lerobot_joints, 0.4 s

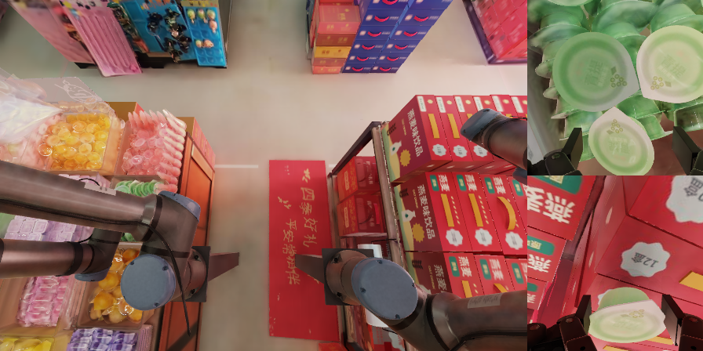R joints -128 -112 -113 -18 77 203, 390 -808 364, 21 -45 -87, 90 43 0, 61. L joints -9 -135 -147 11 90 5, 183 555 84, 0 0 -100, 97 -25 0, 77. Camera 74 -6 1017, 32 2 -95, 2 -100 -2
{"right_j1.pos": -127.8, "right_j2.pos": -111.6, "right_j3.pos": -113.4, "right_j4.pos": -18.1, "right_j5.pos": 76.7, "right_j6.pos": 202.9, "right_grip.pos": 70, "left_j1.pos": -9.1, "left_j2.pos": -134.5, "left_j3.pos": -146.6, "left_j4.pos": 11.2, "left_j5.pos": 90.0, "left_j6.pos": 4.7, "left_grip.pos": 88}

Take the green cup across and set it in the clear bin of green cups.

{"right_j1.pos": -127.9, "right_j2.pos": -109.1, "right_j3.pos": -112.0, "right_j4.pos": -21.7, "right_j5.pos": 76.7, "right_j6.pos": 202.9, "right_grip.pos": 53, "left_j1.pos": -9.1, "left_j2.pos": -128.0, "left_j3.pos": -147.8, "left_j4.pos": 5.9, "left_j5.pos": 90.0, "left_j6.pos": 4.7, "left_grip.pos": 88}
